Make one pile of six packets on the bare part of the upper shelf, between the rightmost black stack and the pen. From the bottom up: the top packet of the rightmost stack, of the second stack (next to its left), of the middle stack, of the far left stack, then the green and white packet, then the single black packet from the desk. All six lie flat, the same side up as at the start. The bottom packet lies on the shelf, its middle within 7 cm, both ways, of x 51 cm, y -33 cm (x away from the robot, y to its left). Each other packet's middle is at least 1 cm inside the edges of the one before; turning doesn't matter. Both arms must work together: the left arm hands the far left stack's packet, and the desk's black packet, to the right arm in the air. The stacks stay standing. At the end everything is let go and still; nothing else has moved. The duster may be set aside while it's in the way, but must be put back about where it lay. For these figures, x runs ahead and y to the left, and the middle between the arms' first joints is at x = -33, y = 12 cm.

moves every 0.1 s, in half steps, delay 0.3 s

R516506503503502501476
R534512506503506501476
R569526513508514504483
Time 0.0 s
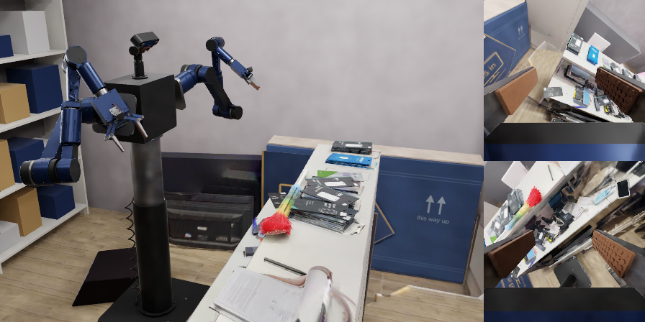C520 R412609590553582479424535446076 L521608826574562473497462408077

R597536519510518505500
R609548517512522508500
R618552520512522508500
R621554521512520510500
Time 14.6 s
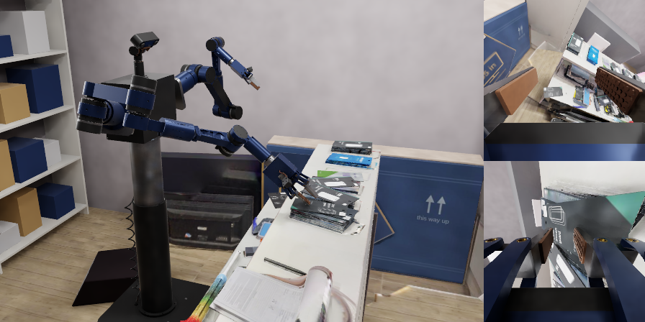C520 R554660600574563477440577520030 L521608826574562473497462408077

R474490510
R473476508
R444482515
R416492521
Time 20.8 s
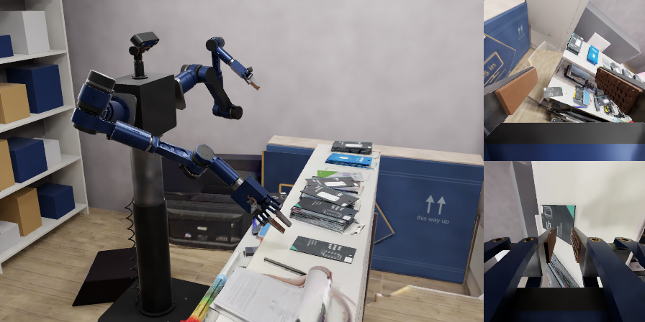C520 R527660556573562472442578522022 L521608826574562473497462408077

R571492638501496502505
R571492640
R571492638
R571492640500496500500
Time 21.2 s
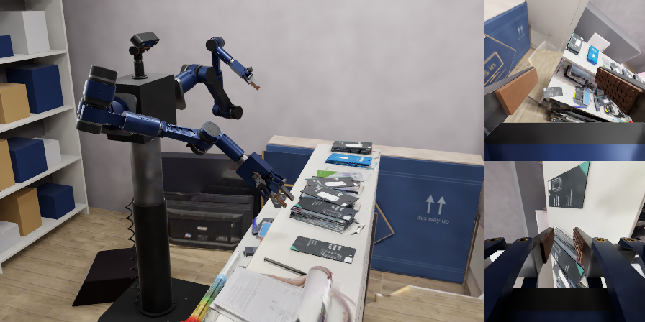C520 R534650579573563474441578521028 L521608826574562473497462408077

R571492640
R570492641501496502500
R569504632
R567516622501496502500
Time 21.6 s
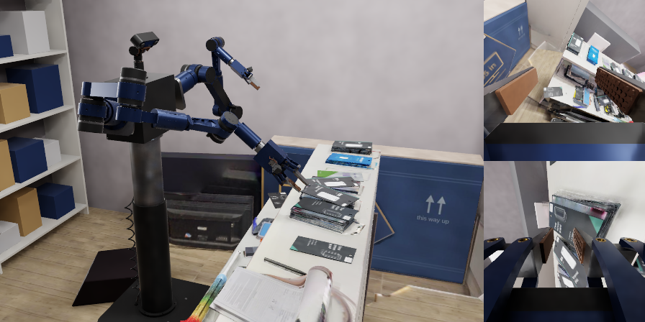C520 R549649606573563474440577521029 L521608826574562473497462408077

R548544576
R530566536
R516564509
R510552498
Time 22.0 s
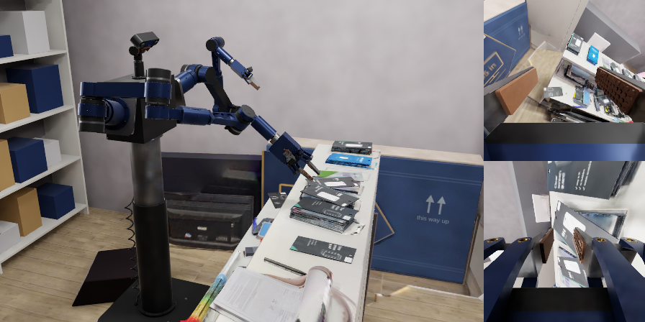C520 R562650630573564476439577520029 L521608826574562473497462408077

R504528499
R500508500
hold
hold
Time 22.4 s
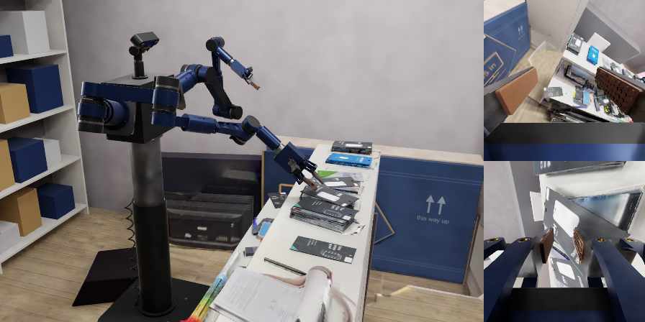C520 R566661632573564476439577520029 L521608826574562473497462408077

hold
R500502500
R500504500
R500506500
R500506500
R500506500
R500506500
R500506500
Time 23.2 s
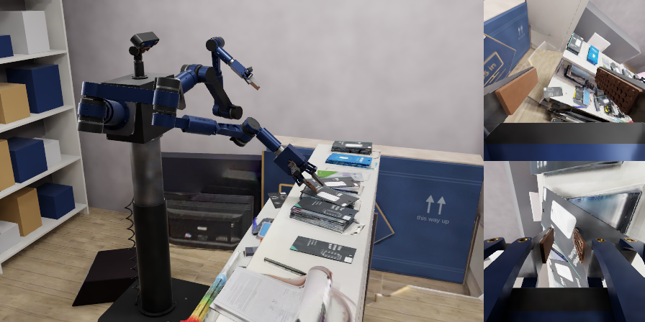C520 R566662632573564476439577520029 L521608826574562473497462408077

R500504500
R500500500
hold
hold
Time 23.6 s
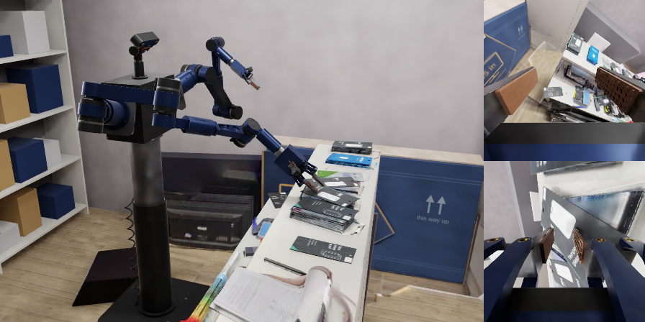C520 R567663632573564476439577520029 L521608826574562473497462408077

hold
R500502500
R500504500
R491504505
R483502511
R476502515
R472502517
R474500516
R477500513
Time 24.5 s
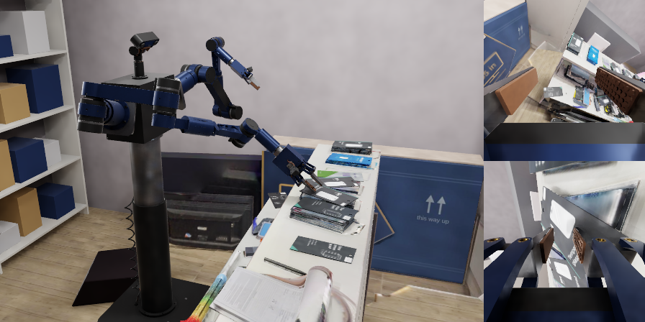C520 R565663633573564476440577520029 L521608826574562473497462408077

R476488511
R476476511
R447482518
R419492522
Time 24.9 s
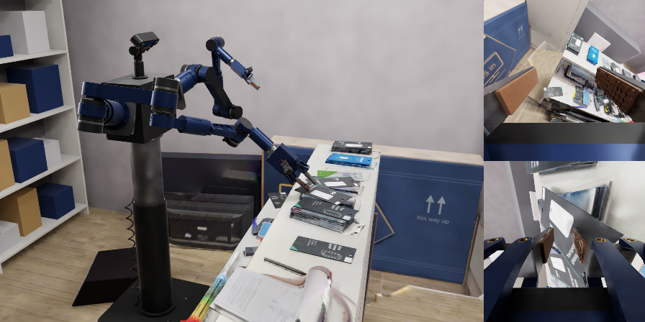C520 R559663637573564476439577520028 L521608826574562473497462408077

R428512518
R445526514
R476536505
R501540497
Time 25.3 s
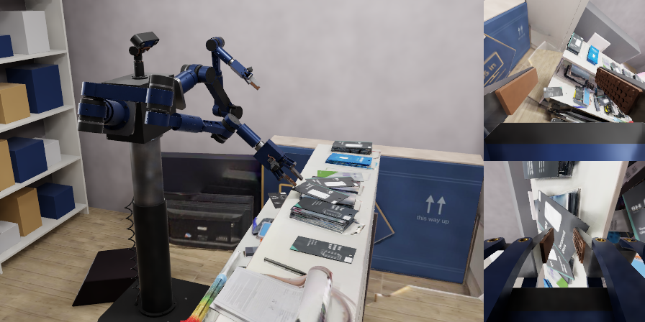C520 R546661642573564477439577520028 L521608826574562473497462408077

R505524496
R500508500
hold
hold
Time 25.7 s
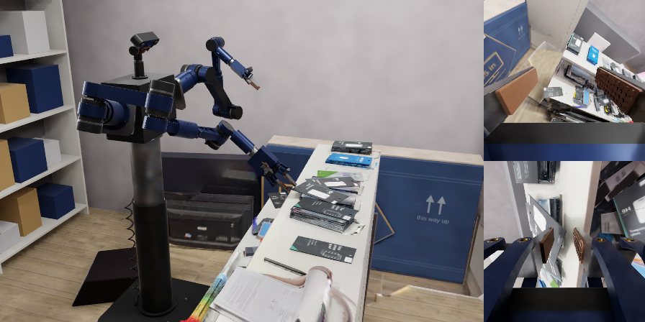C520 R542667641573564476439577520028 L521608826574562473497462408077

hold
R515500499
R526502497
R530502495
R531504497
R513502501500500500472
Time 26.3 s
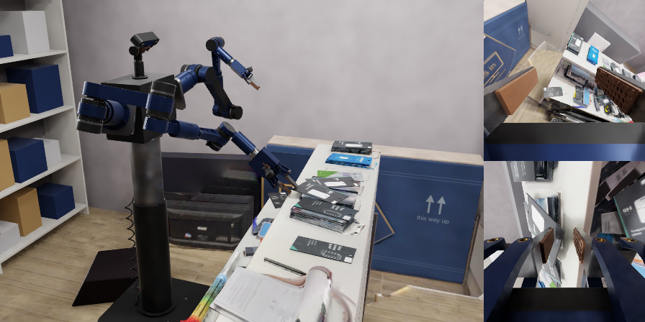C520 R544668641573564476439577520028 L521608826574562473497462408077

R495502504500500500472
R494500502500498500479
R498500501500498500480
R498502501500500500480
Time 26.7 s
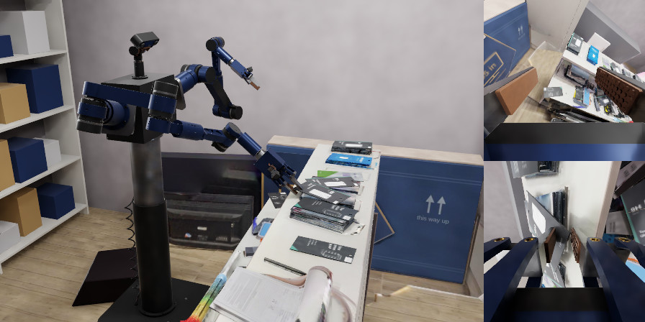C520 R549668640573564475439577520021 L521608826574562473497462408077

R499502498500500500480
hold
R501482497
R502466499
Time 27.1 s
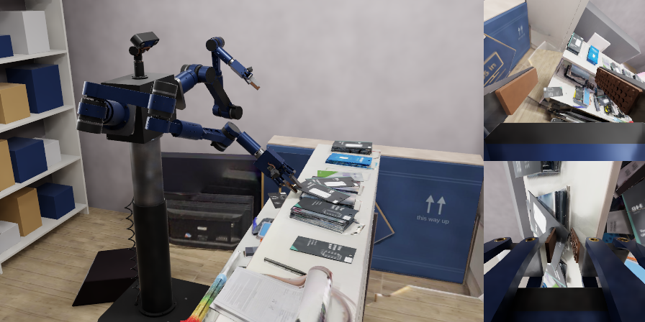C520 R548668641573563476440577520021 L521608826574562473497462408077

R508426499
R511392496500500500482
R518366496500500500484
R519358495499500498488
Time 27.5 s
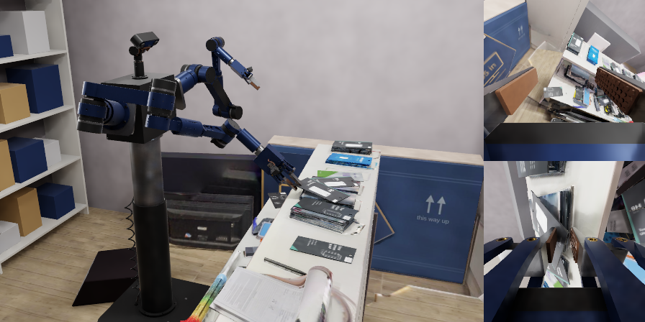C520 R548665641573564476439577520019 L521608826574562473497462408077

R511364477501498497492
R501376457
R494426408501492497500
R489472374500486496500
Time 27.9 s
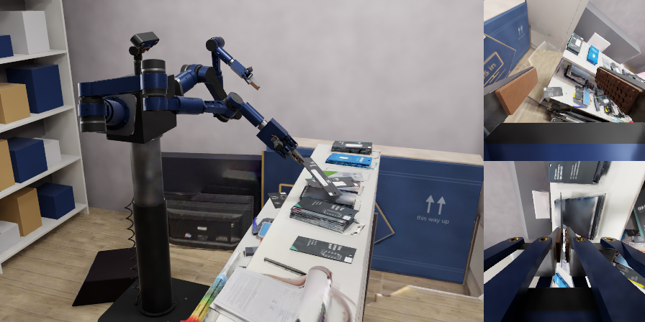C520 R551637640573565478438576519003 L521608826574562473497462408077

R484498348499488498500
R484502348500488500498
R483502351502488499498
R482500349501488497498
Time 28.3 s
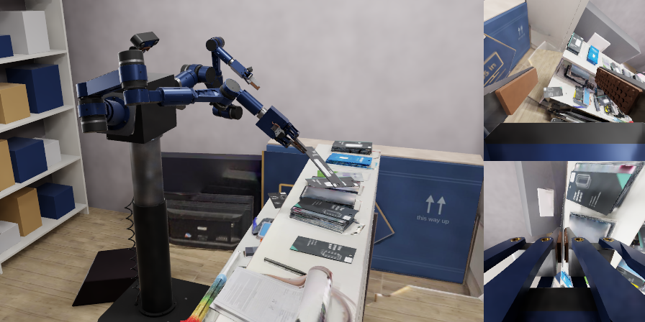C520 R550624621576563483438577514002 L521608826574562473497462408077

R482502349501488497498
R482502349500488500498
R483502351502488499498
R484500354503488497498
